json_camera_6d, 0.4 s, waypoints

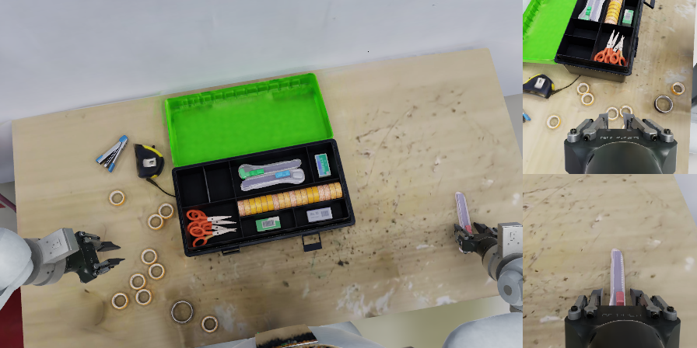R 465 117 1342, -4 -28 96, 100 -7 2, 42. L -281 158 1163, 42 7 91, 39 89 -24, 23. Camera 1340, 0 -27 -96
{"right": {"position": [0.465, 0.117, 1.342], "rotation": [-0.066, -0.957, -0.281, 0.997, -0.074, 0.018], "gripper": 0.042}, "left": {"position": [-0.281, 0.158, 1.163], "rotation": [0.822, -0.453, -0.346, 0.387, 0.889, -0.245], "gripper": 0.023}}

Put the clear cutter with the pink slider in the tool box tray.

{"right": {"position": [0.465, 0.117, 1.344], "rotation": [-0.067, -0.958, -0.280, 0.997, -0.075, 0.018], "gripper": 0.040}, "left": {"position": [-0.281, 0.158, 1.163], "rotation": [0.821, -0.454, -0.346, 0.387, 0.889, -0.246], "gripper": 0.022}}
